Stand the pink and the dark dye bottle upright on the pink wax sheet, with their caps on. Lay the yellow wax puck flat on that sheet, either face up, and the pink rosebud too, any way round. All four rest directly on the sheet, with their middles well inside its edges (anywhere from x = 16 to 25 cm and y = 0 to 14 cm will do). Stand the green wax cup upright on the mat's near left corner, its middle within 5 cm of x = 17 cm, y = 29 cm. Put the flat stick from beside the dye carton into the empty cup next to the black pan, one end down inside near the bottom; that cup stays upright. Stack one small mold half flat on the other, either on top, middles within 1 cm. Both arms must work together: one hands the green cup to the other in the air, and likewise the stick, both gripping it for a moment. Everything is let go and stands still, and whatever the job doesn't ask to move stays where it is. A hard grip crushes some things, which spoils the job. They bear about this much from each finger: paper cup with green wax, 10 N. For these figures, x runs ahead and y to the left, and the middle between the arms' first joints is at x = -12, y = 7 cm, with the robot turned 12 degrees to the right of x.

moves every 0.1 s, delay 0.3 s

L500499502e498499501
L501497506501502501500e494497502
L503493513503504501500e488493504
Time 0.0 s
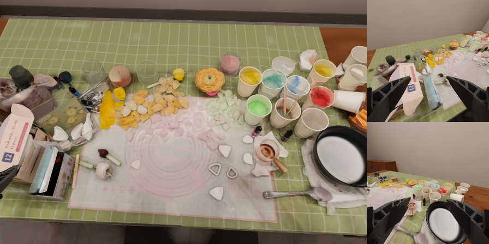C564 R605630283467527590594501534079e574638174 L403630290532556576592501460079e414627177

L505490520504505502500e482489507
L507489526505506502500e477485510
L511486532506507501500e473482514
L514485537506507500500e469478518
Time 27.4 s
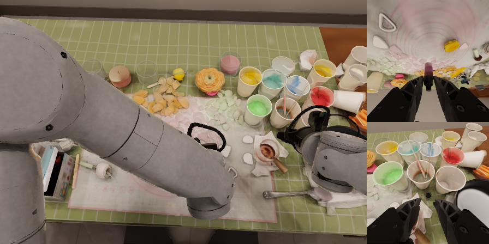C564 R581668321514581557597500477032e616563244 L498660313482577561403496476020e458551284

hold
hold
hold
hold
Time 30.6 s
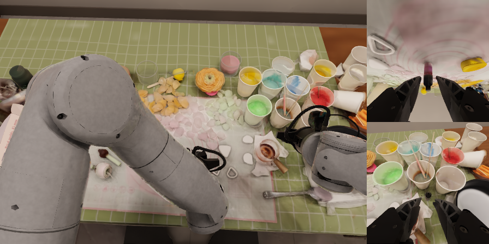C564 R581668321514581557597500477032e616563244 L503681312488575566402500482032e469568290

L503487494
L503486496
L502486498
L501486499
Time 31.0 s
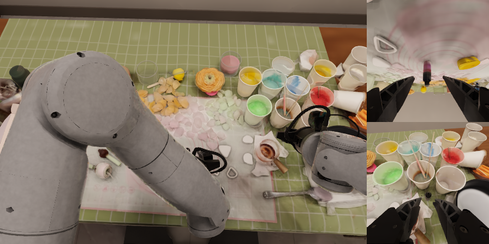C564 R581668321514581557597500477032e616563244 L502677310487575565402499482063e468566289

L500485500
L500491500
L501497500
hold
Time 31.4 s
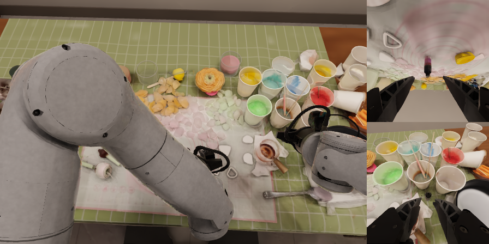C564 R581668321514581557597500477032e616563244 L503672309487574566402499482063e468562288

hold
L495500502e497498500
L478499510499495503500e489495500
L454498519497489506500e478490498
L435497525495484507500e468485496
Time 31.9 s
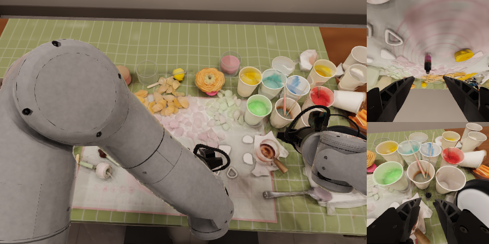C564 R581668321514581557597500477032e616563244 L503671310488574566402500482063e466560288

L419495525493480506500e459481492
L409495518490476504500e452479487
L405495507488473500500e446480482
L409497494486470495500e442482476
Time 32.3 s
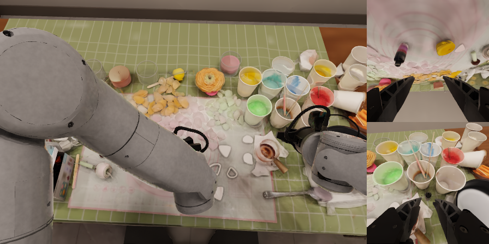C564 R581668321514581557597500477032e616563244 L482670317471577556407490466063e456556287

L420500481486469489500e441486470
L437503473487469482500e442490465
L455506468488469477500e445496462
L474506470491471473500e449502461
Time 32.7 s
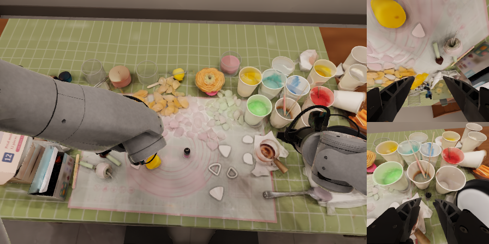C564 R581668321514581557597500477032e616563244 L446670317458588523426481435063e434549279

L490506474494474471500e454507461
L502504481496477472500e461511464
L509501487498480474500e468513469
L511499493500483477500e475512473
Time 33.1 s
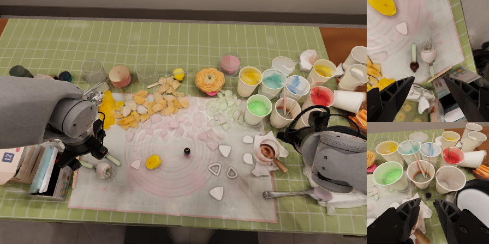C564 R581668321514581557597500477032e616563244 L432673304489599493453489412063e411548265

L509499497501488483500e483510480
L504499500501493491500e490507489
L501499501500497497500e496503495
hold
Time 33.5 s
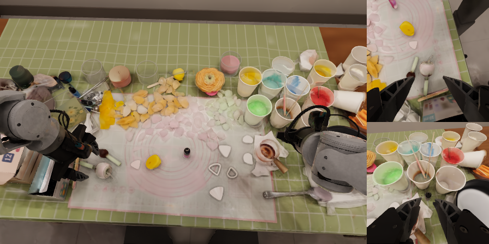C564 R581668321514581557597500477032e616563244 L436673298528596491476498403063e398552254

hold
hold
hold
L501506500500499500494
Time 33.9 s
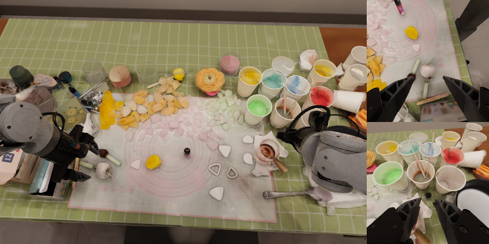C564 R581668321514581557597500477032e616563244 L437673299533594493480500402063e396554252

L503511499500499500494
L503513499500499500495
L503513499
L504514499
L504513499
L502508499
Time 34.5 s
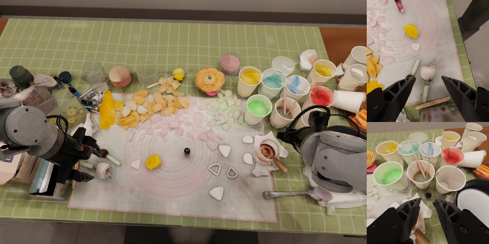C564 R581668321514581557597500477032e616563244 L438677298534594493481500402057e396556254

L502507500
L503509501
L502508500
L502507500
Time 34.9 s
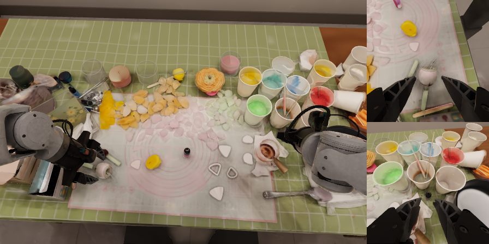C564 R581668321514581557597500477032e616563244 L439681298534594493481500402056e396558256

L502507500
L501506500
L500503500500500500494
L500501501500500500494
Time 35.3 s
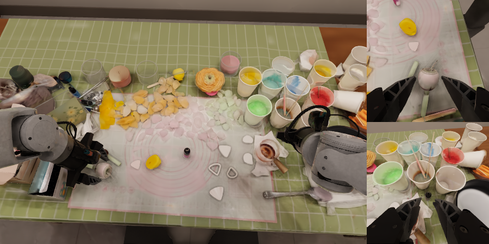C564 R581668321514581557597500477032e616563244 L441684298534594493481500402056e397560258

L500500501500500500488
L500500501501500500488
L500500500501500500488
L500500499500500500488
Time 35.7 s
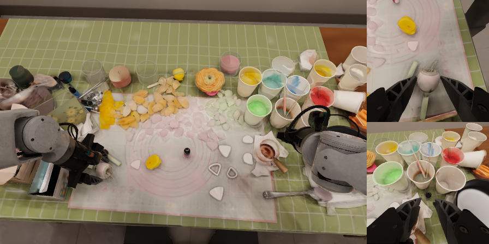C564 R581668321514581557597500477032e616563244 L441686298534594493482500402049e397561259

L500500500500500500494
L500500500500500500494
L500495500500500500494
L500490500500500500504
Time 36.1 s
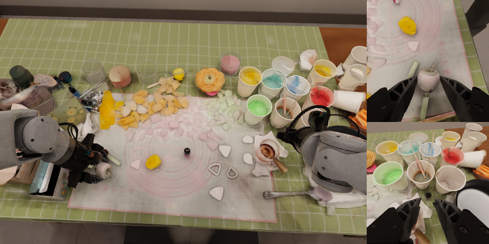C564 R581668321514581557597500477032e616563244 L441686298534594494482500402046e397561259

L500487500
L500488500
L500488500
L500488500
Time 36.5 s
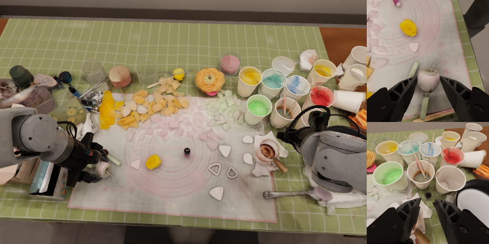C564 R581668321514581557597500477032e616563244 L441683298534594494481500402046e397559257

L500493500
L500498500
hold
hold
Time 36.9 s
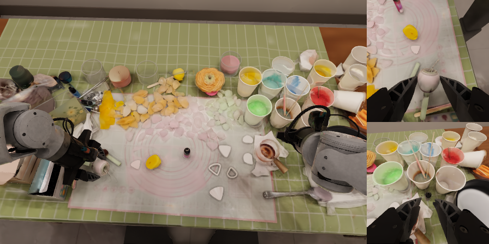C564 R581668321514581557597500477032e616563244 L441678298534594494481500402046e396557255

L505499502500499500500e502499502
L518496508502497499500e506496507
L536492516504495497500e512493514
L550491518504494497500e518492521
L559492515503493497500e523492526
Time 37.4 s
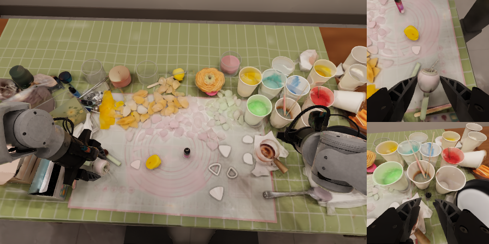C564 R581668321514581557597500477032e616563244 L442678299534594495484501401046e397556256

L565495506501493498500e527494529
L564499496499494499500e529496530
L561502485498495500500e530499528
L553504478497497502500e529501525
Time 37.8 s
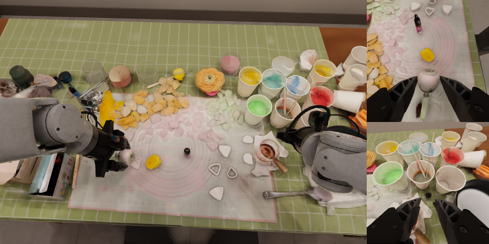C564 R581668321514581557597500477032e616563244 L463675305538592504497506400046e405553264

L543505473496499503500e526502521
L531504476497500502500e520503516
L519503484498500501500e512502509
L508501493e505501504
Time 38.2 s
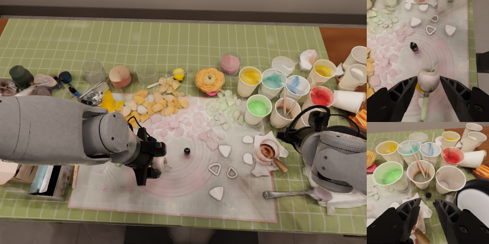C564 R581668321514581557597500477032e616563244 L485676299536593504506502400046e416552274

L503500499
hold
hold
hold
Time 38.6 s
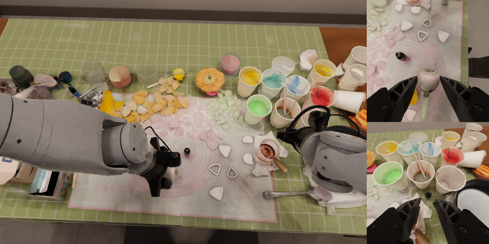C564 R581668321514581557597500477032e616563244 L491677293534594502507500400046e421553277

R501505503
R502509506
R502512507
R502512507
R502512507 L500505500
R502512507 L500510500
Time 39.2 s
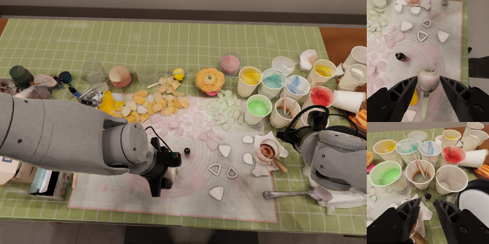C564 R582670322514581557597500477032e616564246 L492676293534594502506500400046e421553278

R501513506 L500513499
R501513505 L499513499
R501512505 L499513498
R501512505 L499512499
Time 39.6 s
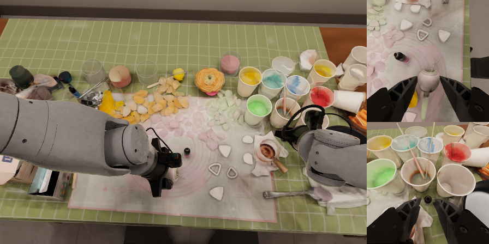C564 R583675325514581557597500477032e614565251 L492679294535594502506500400046e422555279

R501511505 L499510499
R501510504 L499509500
R500506503500500500494 L499506499500500500518
R500502501500500500494 L499502499500500500518
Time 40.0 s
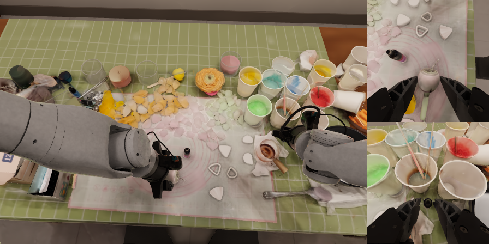C564 R583679328514581557597500477032e613567254 L492684293535594502506500400046e423558281

R499500500500500500488 L499501499500500500511
R500500501500500500488
R500500501500500500488
R499500500500500500489
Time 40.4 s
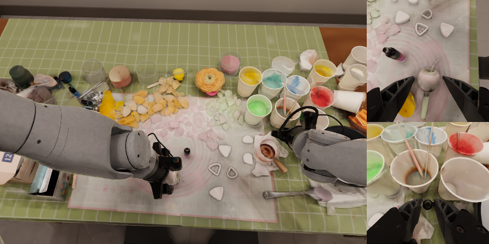C564 R584681328514581557597500477025e612568256 L492685293535594503506500400062e424559282

R499500500500500500494
R499500500500500500494
R499496497500500500494 L498495500
R499491494500500500504 L496490500
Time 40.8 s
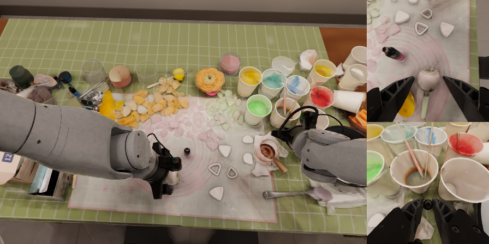C564 R584681328514581557597500477020e612568256 L492685293534594503506500400063e424559282

R499488493 L495487501
R499487494 L495488500
R499487496 L496488500500500501494
R499487498 L496487500500500501494
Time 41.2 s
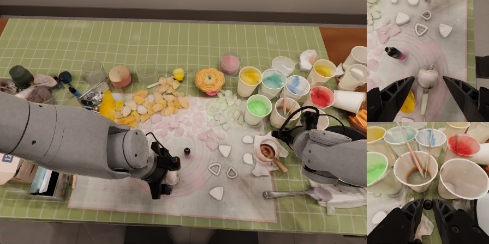C564 R583679327514581557597500477020e613567255 L491683293535594502506500400063e423557281

R500486500 L497487501500500500488
R500486500 L497487501500500500488
R500486500 L498487501500500500488
R500486500 L500487501500500500488
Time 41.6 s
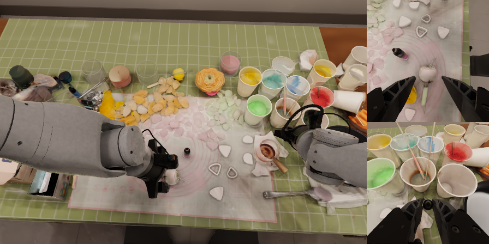C564 R583674326514581557597500477020e614565251 L489678293534594502506500400056e421554277

R500486500 L500487501500500500488
R500486500 L500486501500500500488
R500492500 L501491501501500500488
R500497500 L501496501501500499491
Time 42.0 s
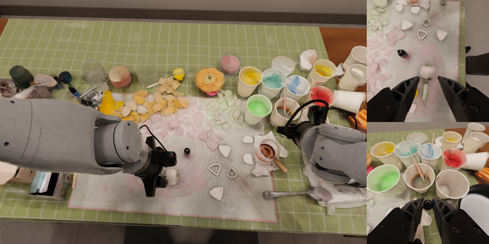C564 R583669326514581557597500477020e615563247 L489673293534594502506500400038e419550274

hold
hold
hold
hold
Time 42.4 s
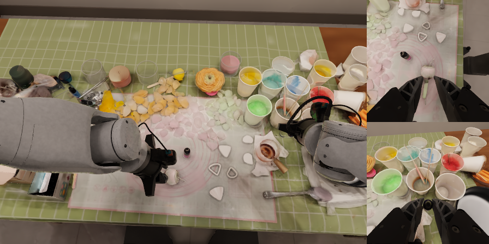C564 R583666326514581558597500477020e616562245 L489671293534594502505500400023e418549272

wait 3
L499500502500499500500e499501500
L496500508503497499500e494503497
L491501516506494497500e486506494
L486502521508492496500e479510490
L481502526510489495500e474514486
L477501528512486494500e470517482
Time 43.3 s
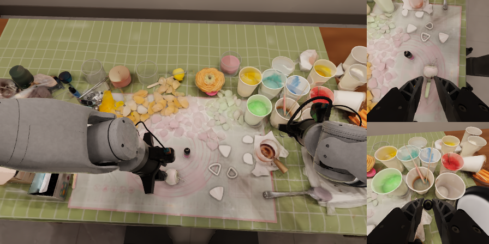C564 R583666326514581557597500477020e616562245 L488670296536593506509503400022e416550271

L471502528513483493500e467521477
L467501527514481492500e465526472
L463501524514479492500e465530467
L461500519514477492500e467534463
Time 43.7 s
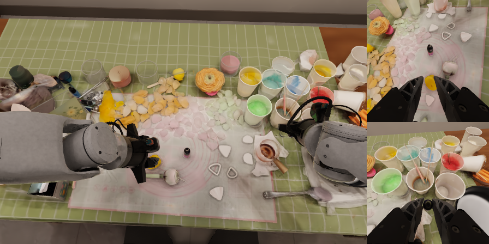C564 R583666326514581557597500477020e616562245 L480671308541587529527519405022e404556265

L458500513514475491500e470538459
L457501506514474490500e475541455
L457502498513472490500e480544452
L458502491512471490500e487545450
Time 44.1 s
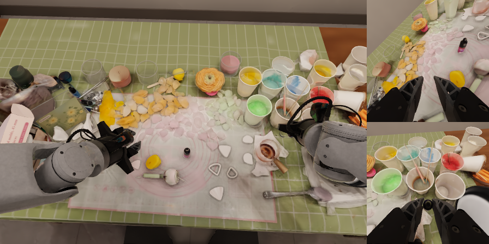C564 R583666326514581557597500477020e616562245 L464670319537572560557533425022e390569251

L461502483511470490500e494546449
L463503476509470490500e500546449
L470503471508470488500e507543453
L470504466507469489500e513541454
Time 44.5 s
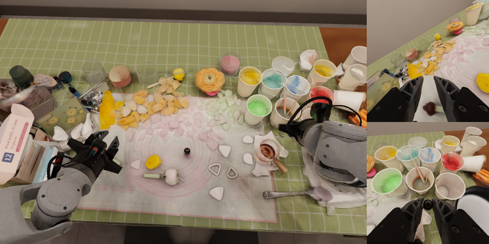C564 R583666326514581557597500477020e616562245 L445669320515552584586535463022e382587231

L477505462506471489500e518540456
L483505461504472489500e522536460
L486507459502473490500e524533464
L492506462502476490500e525528469
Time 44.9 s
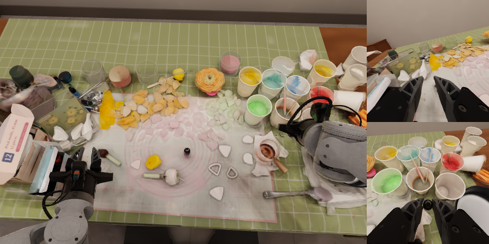C564 R583666326514581557597500477020e616562245 L431669308482540590597522509022e385605211

L496506464502479491500e524523474
L498505468501482492500e522519479
L500506473500485493500e519515484
L501504481499489495500e514511489
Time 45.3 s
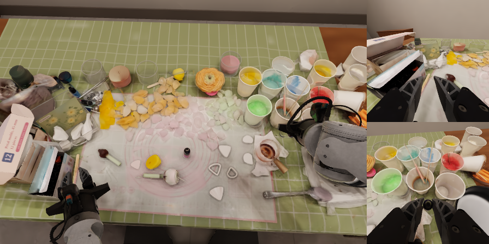C564 R583666326514581557597500477020e616562245 L425670293455541580588507546022e394618196

L501503489499494497500e509506494
L501500496e503502498
hold
hold
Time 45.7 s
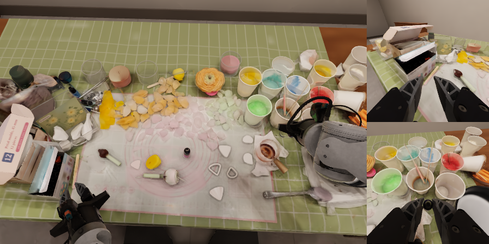C564 R583666326514581557597500477020e616562245 L424672283444545570578500562022e401624190

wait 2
R492499502500496499500e498499504
R468498505501485497500e490495516
R433499506502471496500e479491532
R401506495500459495500e468493545
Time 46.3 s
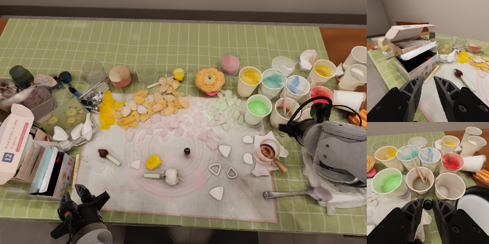C564 R583666326514581557597499478020e615562247 L424672282444546569578500563022e401624189

R378514475498452497500e461500552
R369519453497450500500e456508551
R379518436495454503500e457514546
R402514433495463504500e463516535
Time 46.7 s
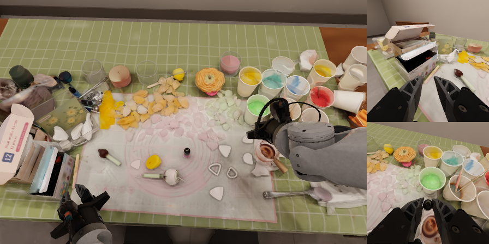C564 R552666327491579560597493523020e606560259 L424672282444546569577500563022e401624189

R440508453497477503500e476513521
R475504478498490502500e490506509
R494501495
hold
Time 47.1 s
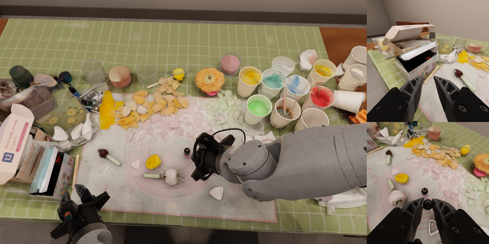C564 R508672306458581541568498574020e592564275 L424672282444546569577500563022e401624189

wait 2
R499505500500500500490 L498505502
R499510500 L496509504
R500512501 L494512505e514505487
R501512501 L494511505e519506482
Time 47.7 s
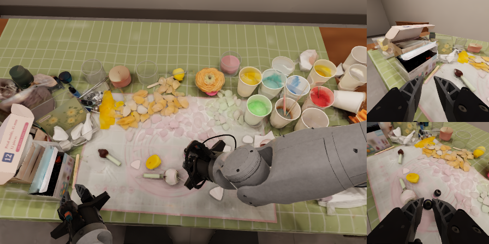C564 R504672302455581538564500577020e590565277 L424672282444546569577500563022e402624189

R501512501 L492513502
R501511501e488499506 L493512504
R500510501e487497506 L494511505e516506489
R501508502 L494511505e520507486
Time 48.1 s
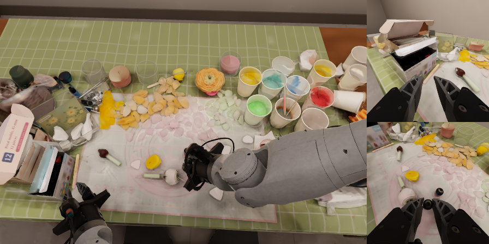C564 R503677302454581538564500577020e588568279 L423677284444546569578500563022e406626185

R501505502500500500514 L492513502
R500502501500500500513 L493512503
R503496499500500500509e496490499 L494511505
R505491497e499486496 L495511505e512506496
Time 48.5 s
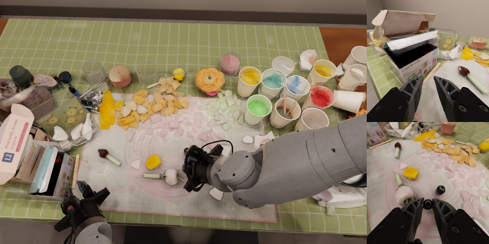C564 R503680302455581538564500577022e585568281 L421681287444546569578500563022e411629182

R507488496 L495511505e513507495
R507488496 L493511503
R506488496 L494510504
R505487497 L495509504
